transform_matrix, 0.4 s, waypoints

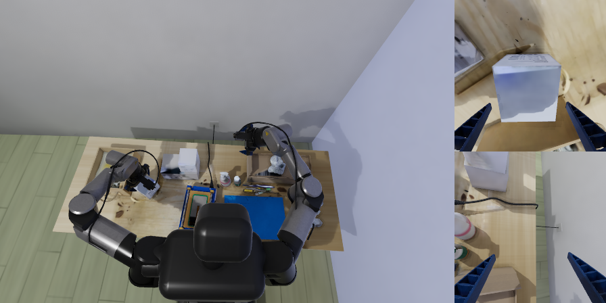R 576 -112 257, 29 50 -82, 94 0 34, 100. L 380 424 125, -1 0 -100, -87 50 0, 100. Camera -11 -33 1299, 45 0 -89, 2 -100 2
right matrix: -0.167 0.941 0.295 0.576 0.868 -0.002 0.497 -0.112 0.469 0.339 -0.816 0.257; gripper: 0.100
left matrix: -0.500 -0.866 -0.005 0.380 -0.866 0.500 0.000 0.424 0.002 0.005 -1.000 0.125; gripper: 0.100

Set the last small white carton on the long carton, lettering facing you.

right matrix: -0.165 0.941 0.295 0.576 0.868 -0.004 0.497 -0.112 0.469 0.338 -0.816 0.257; gripper: 0.101
left matrix: -0.503 -0.864 -0.006 0.381 -0.864 0.503 0.000 0.424 0.003 0.005 -1.000 0.078; gripper: 0.101
